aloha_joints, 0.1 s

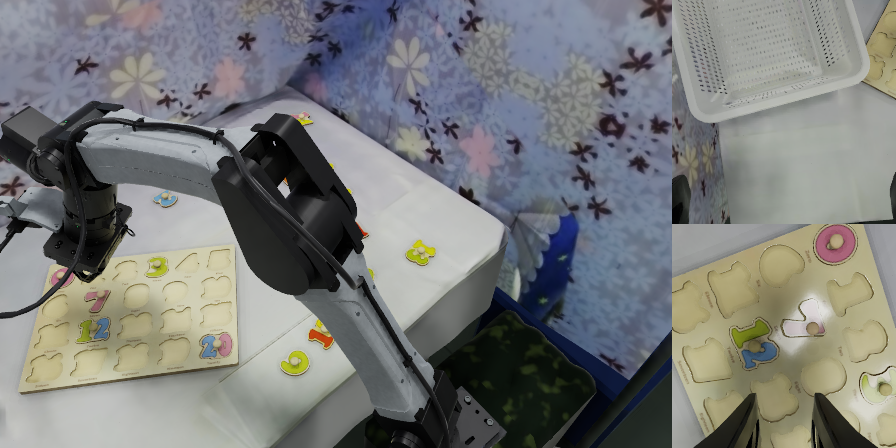R joints 25 122 110 -59 -6 -16, 434 -5 126, 25 24 -94, 67 -74 -1, 29. L joints 13 76 98 -85 6 11, 267 275 313, 48 1 -88, 1 -100 0, 98. Camera -130 6 707, 54 -41 -74, -61 -80 0
[0.228, 1.318, 1.715, -1.476, 0.105, 0.200, 1.00, 0.438, 2.123, 1.913, -1.032, -0.107, -0.272, 0.29]

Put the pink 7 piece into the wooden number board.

done
